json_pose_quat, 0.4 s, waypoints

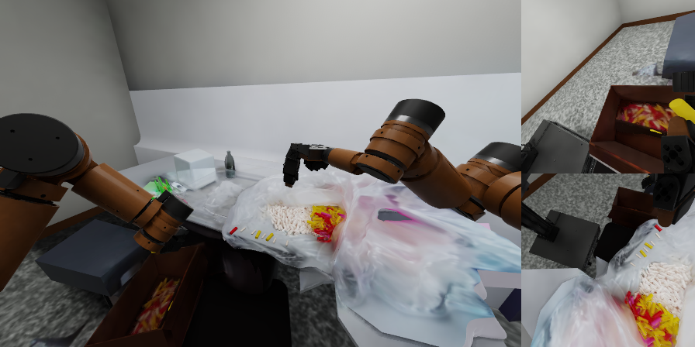R 655 -102 308, -6 32 -95, -91 38 18, 73, tips -94 -69 153, -121 -146 155, -95 -163 153, -37 -90 42, -19 -109 34. L 626 434 7, -41 33 -85, 60 80 2, 12, tips -96 82 140, -85 100 143, -54 105 135, -37 90 42, -19 109 34. Base. Camera 84 -3 570, 93 2 -38, 2 -100 0
{"right": {"position": [0.655, -0.102, 0.308], "rotation": [0.064, -0.537, 0.828, 0.152], "gripper": 0.073, "thumb": [-0.094, -0.069, 0.153], "index": [-0.121, -0.146, 0.155], "middle": [-0.095, -0.163, 0.153], "ring": [-0.037, -0.090, 0.042], "little": [-0.019, -0.109, 0.034]}, "left": {"position": [0.626, 0.434, 0.007], "rotation": [0.258, -0.300, -0.913, -0.096], "gripper": 0.012, "thumb": [-0.096, 0.082, 0.140], "index": [-0.085, 0.100, 0.143], "middle": [-0.054, 0.105, 0.135], "ring": [-0.037, 0.090, 0.042], "little": [-0.019, 0.109, 0.034]}, "base": [0.000, 0.000, 0.000]}

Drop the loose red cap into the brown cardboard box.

{"right": {"rotation": [0.064, -0.537, 0.827, 0.152], "gripper": 0.072, "thumb": [-0.093, -0.069, 0.153], "ring": [-0.038, -0.091, 0.042]}, "left": {"position": [0.626, 0.434, 0.011], "gripper": 0.061, "thumb": [-0.095, 0.073, 0.150], "index": [-0.110, 0.135, 0.156], "middle": [-0.086, 0.153, 0.152], "ring": [-0.037, 0.091, 0.042]}}
